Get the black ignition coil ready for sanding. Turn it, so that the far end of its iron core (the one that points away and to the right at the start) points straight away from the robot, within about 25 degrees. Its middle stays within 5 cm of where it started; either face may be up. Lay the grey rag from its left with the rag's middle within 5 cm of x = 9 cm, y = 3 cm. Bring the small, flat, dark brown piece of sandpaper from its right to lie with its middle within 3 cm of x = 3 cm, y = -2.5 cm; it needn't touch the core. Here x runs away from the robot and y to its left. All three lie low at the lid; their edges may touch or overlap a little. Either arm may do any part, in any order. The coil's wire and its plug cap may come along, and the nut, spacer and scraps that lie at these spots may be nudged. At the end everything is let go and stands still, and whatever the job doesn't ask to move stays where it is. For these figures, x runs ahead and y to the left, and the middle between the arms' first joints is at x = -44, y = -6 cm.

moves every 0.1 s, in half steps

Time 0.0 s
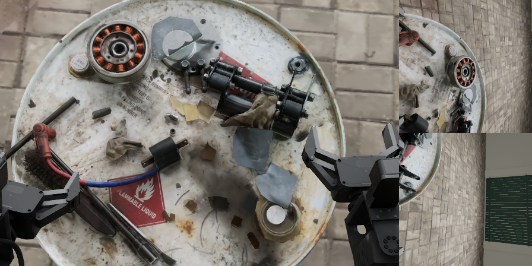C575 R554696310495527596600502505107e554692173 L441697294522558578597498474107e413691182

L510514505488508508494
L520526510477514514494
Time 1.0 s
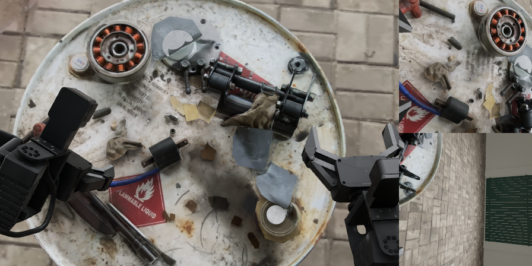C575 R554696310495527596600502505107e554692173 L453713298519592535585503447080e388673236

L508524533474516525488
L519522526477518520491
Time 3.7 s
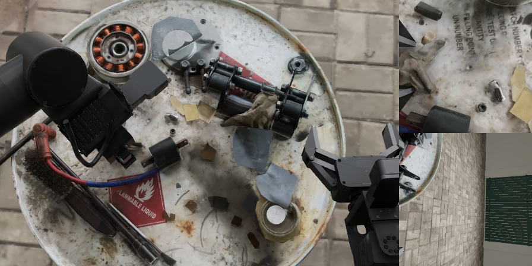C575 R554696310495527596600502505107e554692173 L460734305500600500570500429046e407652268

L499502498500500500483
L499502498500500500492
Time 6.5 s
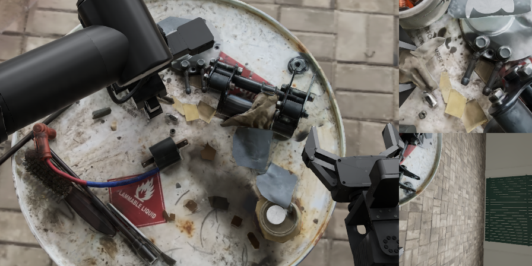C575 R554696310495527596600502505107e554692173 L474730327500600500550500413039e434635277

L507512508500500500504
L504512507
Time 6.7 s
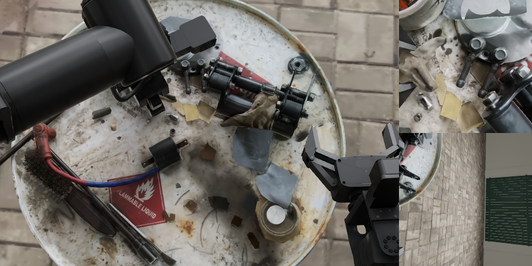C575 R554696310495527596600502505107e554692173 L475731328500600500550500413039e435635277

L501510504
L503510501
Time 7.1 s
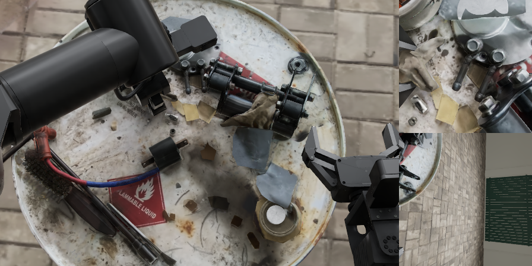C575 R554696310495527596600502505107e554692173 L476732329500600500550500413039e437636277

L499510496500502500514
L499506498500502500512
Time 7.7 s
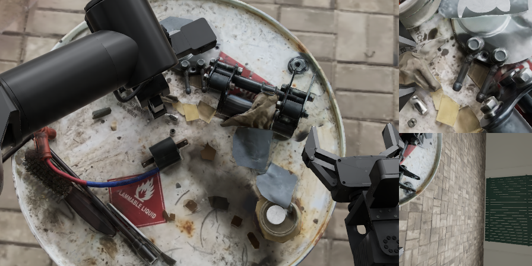C575 R554696310495527596600502505107e554692173 L475733329500600500550500413049e437637277

hold
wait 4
L503474495
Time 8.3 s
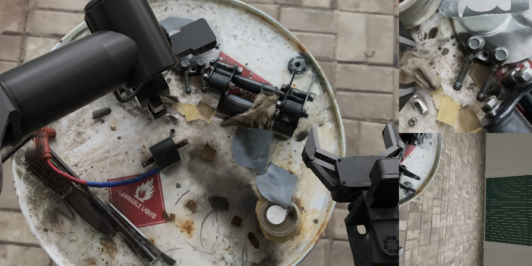C575 R554696310495527596600502505107e554692173 L475733328500600500550500413049e436636277

L505446488
L514446470502502499507
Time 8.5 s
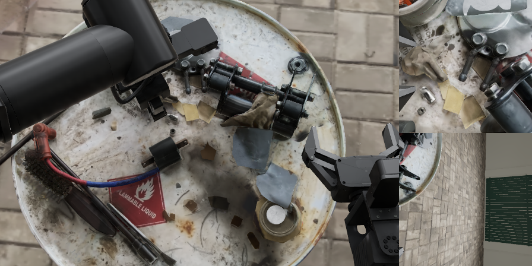C575 R554696310495527596600502505107e554692173 L476729326500600499550499413049e434634277

L520464450502502499507
L522480445499502498506
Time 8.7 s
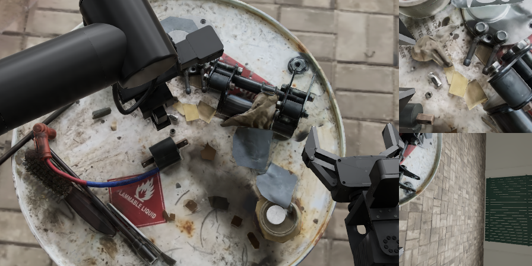C575 R554696310495527596600502505107e554692173 L478724320499600501549501413054e430634277

L520492445499502498510
L516498446499502498509
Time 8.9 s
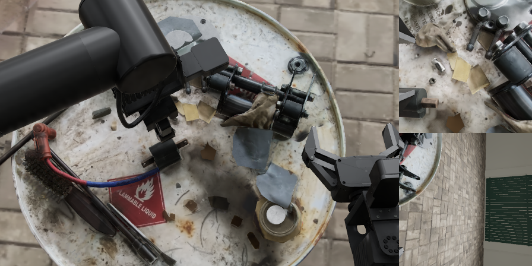C575 R554696310495527596600502505107e554692173 L479724317499600501549502413058e428635277

L516502451497502497506e485496500
L511502463e492484502
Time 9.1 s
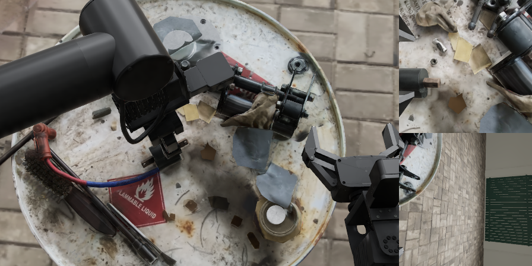C575 R554696310495527596600502505107e554692173 L482724309501600499548498412062e426636277

L498496486
L502496487503502501506
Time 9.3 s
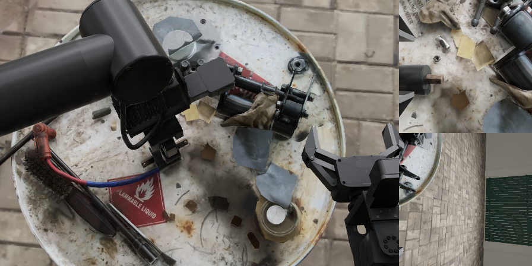C575 R554696310495527596600502505107e554692173 L482724308500600500548500412063e426635277

L505498484501502502506
L507500483498500501505e501480504
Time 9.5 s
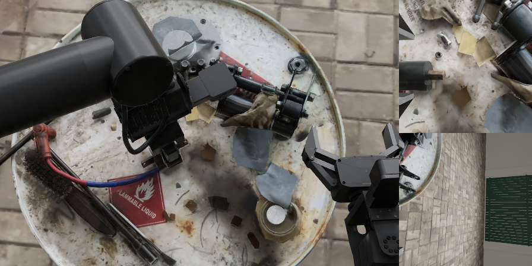C575 R554696310495527596600502505107e554692173 L482724307500600500547500412066e425635277

L506500486e499474504
L499496496
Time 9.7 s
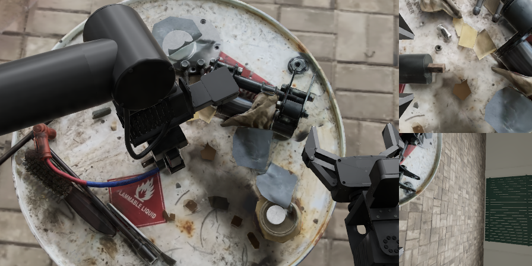C575 R554696310495527596600502505107e554692173 L483724304500600499548499412067e426632278

L500498494
L501500491
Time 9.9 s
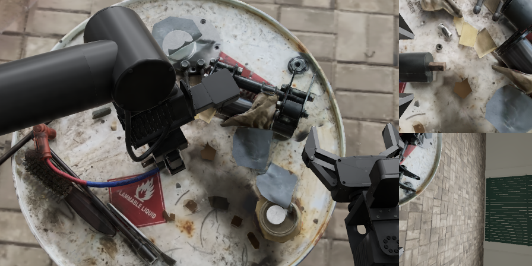C575 R554696310495527596600502505107e554692173 L483724303500600500548500412067e425632278

L501500491e499482503
L501500496e501482502
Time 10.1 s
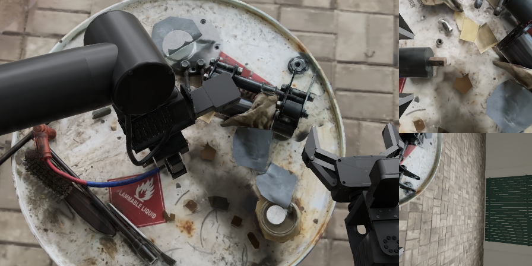C575 R554696310495527596600502505107e554692173 L484724302501600499548499412067e425631278

L497496505
hold
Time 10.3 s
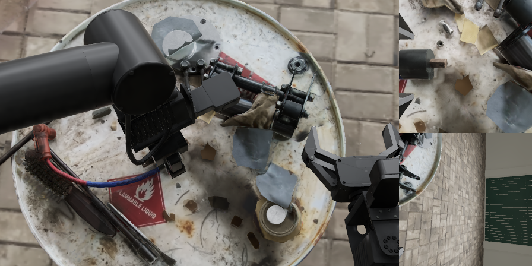C575 R554696310495527596600502505107e554692173 L483724302500600499548499412067e425630278

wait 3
L499516503
L499534504502496499500
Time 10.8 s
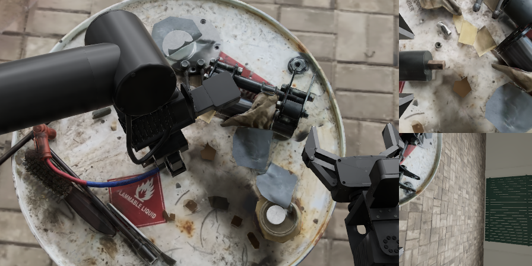C575 R554696310495527596600502505107e554692173 L483725303500600500548500412067e426631278

L497542499
L498540494
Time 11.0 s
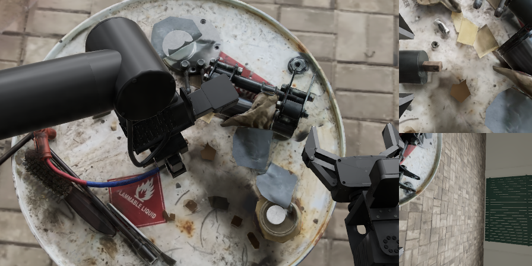C575 R554696310495527596600502505107e554692173 L483728304500600501549501413067e426633278

L501530496
L499524496
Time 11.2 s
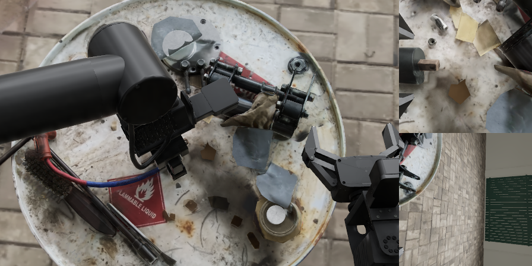C575 R554696310495527596600502505107e554692173 L483732303500600501549500413067e427635277

L499514498498500501460
L499506496498500501460
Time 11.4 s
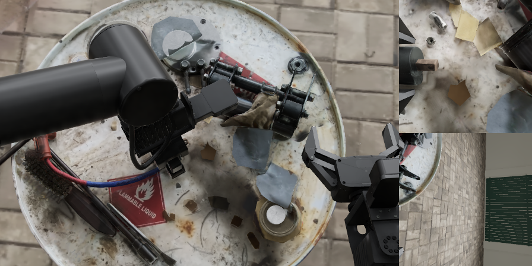C575 R554696310495527596600502505107e554692173 L483733303500600500549500413051e427635277

L499502498500500500460
L499502498500500500460
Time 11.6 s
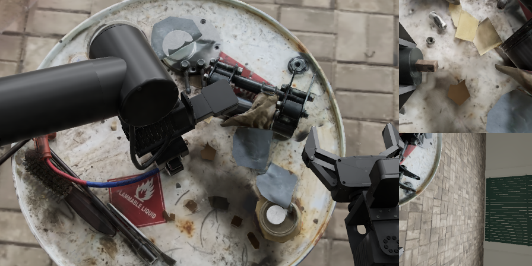C575 R554696310495527596600502505107e554692173 L483733303500600500549500413045e427635277

L499502498500500500460
L499502498500500500460
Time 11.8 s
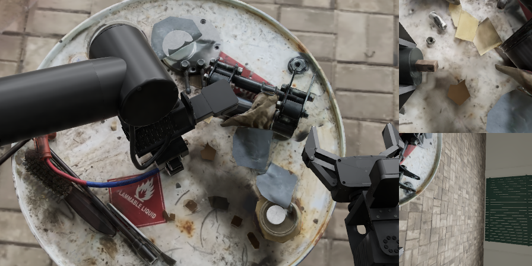C575 R554696310495527596600502505107e554692173 L483733303500600500549500413045e427635277

L499494498500486500490
L499488498500472500490
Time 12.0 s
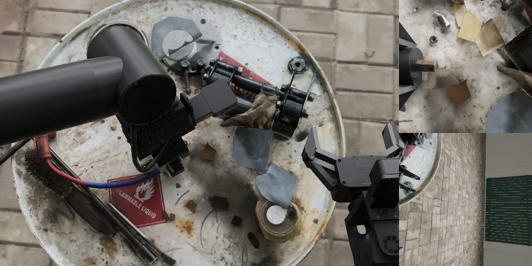C575 R554696310495527596600502505107e554692173 L483733302499600500552500415045e427636277

L499490504499452498490
L500496506499436498490
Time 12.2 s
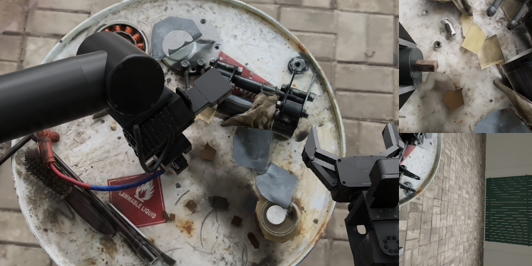C575 R554696310495527596600502505107e554692173 L484731302500600500566500425045e424637277

L495502504500430500490
L496504501500430500490
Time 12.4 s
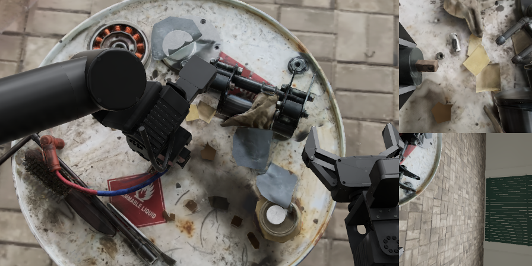C575 R554696310495527596600502505107e554692173 L483731303500600501583501445045e420640276

L499502496497432499490
L500502494497432499490
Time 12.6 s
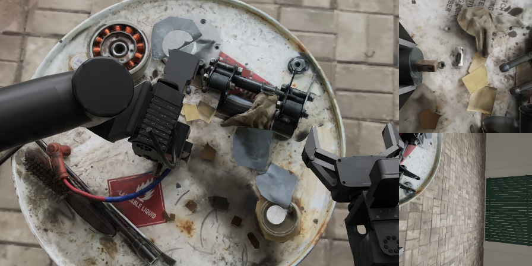C575 R554696310495527596600502505107e554692173 L483731304499600500597501475045e415643274

L489502499499458498490e465530482
L484502501499488498490e477516488
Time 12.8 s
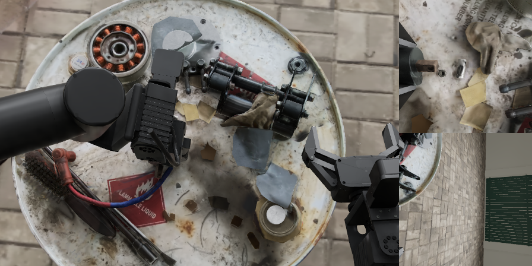C575 R554696310495527596600502505107e554692173 L482732303500600500599500485045e412645272

L483500507499494498490
L488498508
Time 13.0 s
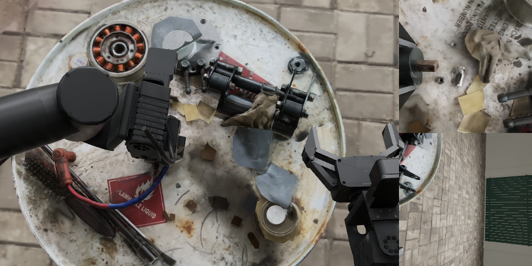C575 R554696310495527596600502505107e554692173 L480732304500600500599500487045e410646271

L490500507
L492502507500498500490
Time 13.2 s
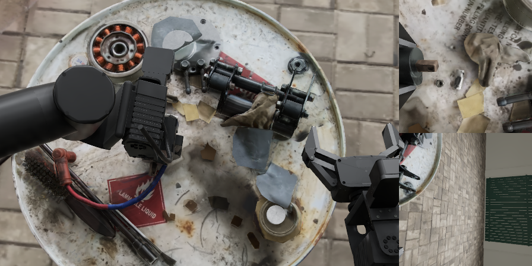C575 R554696310495527596600502505107e554692173 L479732304500600500599500488045e409646271

L490504507
L490504507500496500490
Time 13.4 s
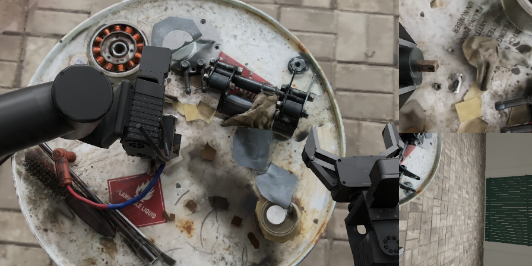C575 R554696310495527596600502505107e554692173 L479732305500600500599500488045e409646271

L490504507
L493502504500498500533
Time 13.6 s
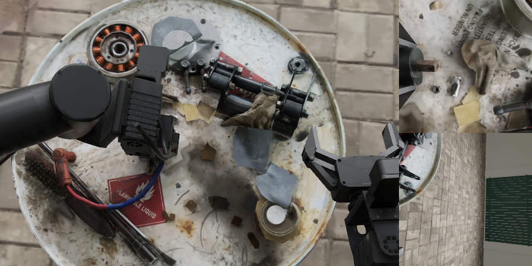C575 R554696310495527596600502505107e554692173 L478733305500600500599499489046e409646271

L495502504501498502533
L497500503501498502528
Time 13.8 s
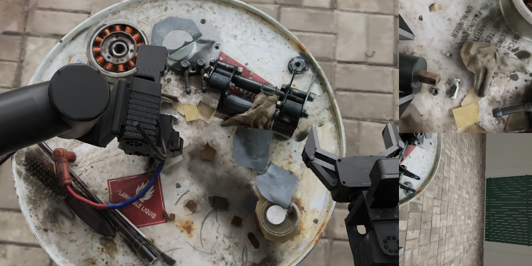C575 R554696310495527596600502505107e554692173 L477733306500600500599500490069e409646271

L498500501500500500511
hold
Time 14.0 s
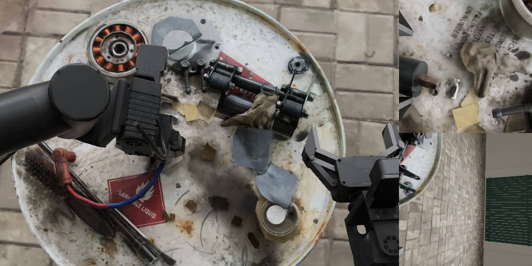C575 R554696310495527596600502505107e554692173 L477733306500600500599500490075e409646271

hold
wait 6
L506470500
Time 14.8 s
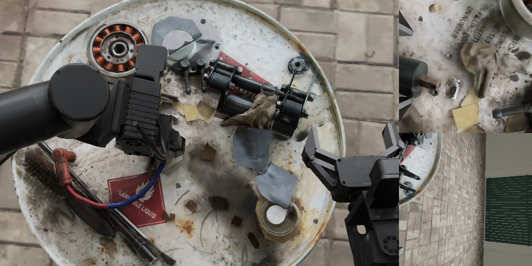C575 R554696310495527596600502505107e554692173 L477732305500600499599500490075e408646271

L511442501500502500500
L541446504502508499485
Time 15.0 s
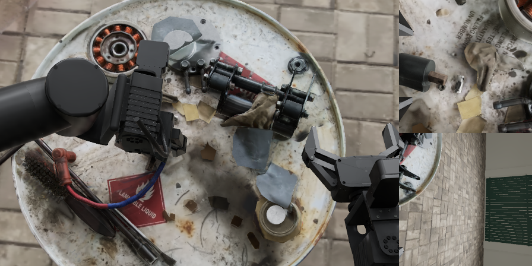C575 R554696310495527596600502505107e554692173 L478728305499600499599500489075e408644271

L563466501502514499485
L567476493501516497489
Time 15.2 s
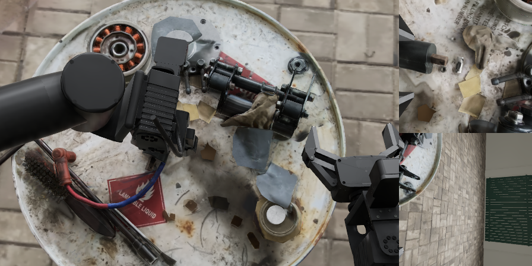C575 R554696310495527596600502505107e554692173 L484725305500600499599500484064e412643273

L562492497502512499478
L556506499500510500480
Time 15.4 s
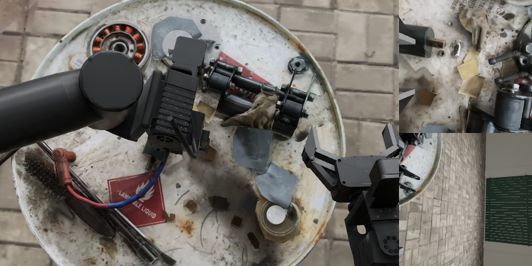C575 R554696310495527596600502505107e554692173 L489724305500600500598500480056e417643274

L551510496500510500487
L541510497500508500500
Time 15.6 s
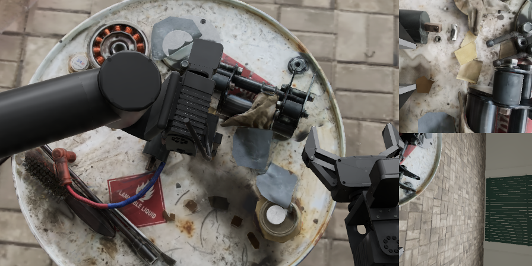C575 R554696310495527596600502505107e554692173 L495725304500600500597500477044e423643275

L528506495
L518510496e522494503
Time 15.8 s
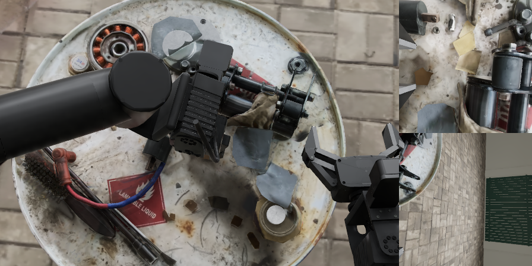C575 R554696310495527596600502505107e554692173 L498726304500600499597499475044e426643275

L514516498e518496503
L511512501
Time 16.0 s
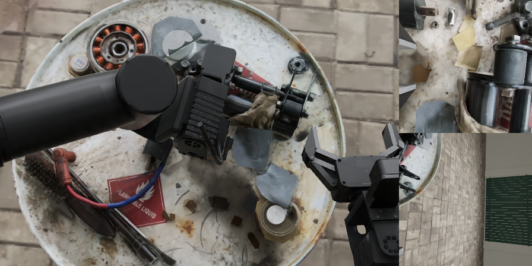C575 R554696310495527596600502505107e554692173 L499727303500600499597500475044e428643275

L511510501
L510510499
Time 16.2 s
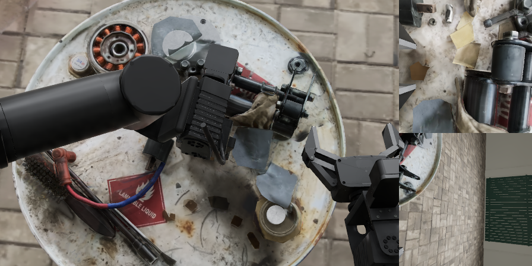C575 R554696310495527596600502505107e554692173 L500728304500600500597500475044e429643275

L508512498
L508512499
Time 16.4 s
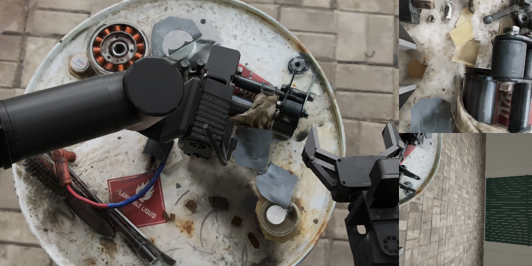C575 R554696310495527596600502505107e554692173 L501729304500600500597500475044e430644275

L508510498
L506506498
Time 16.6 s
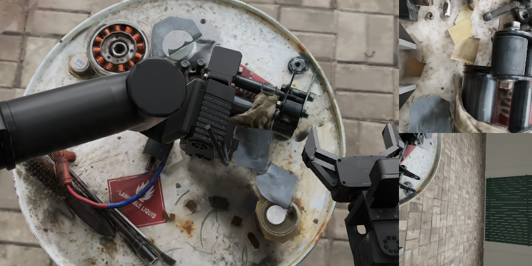C575 R554696310495527596600502505107e554692173 L502730304500600500597500475044e431644275

L504504499
L502502499
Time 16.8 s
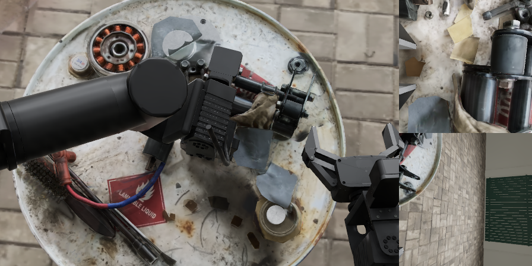C575 R554696310495527596600502505107e554692173 L502730304500600500597500475044e431644275

hold
hold
L499506498
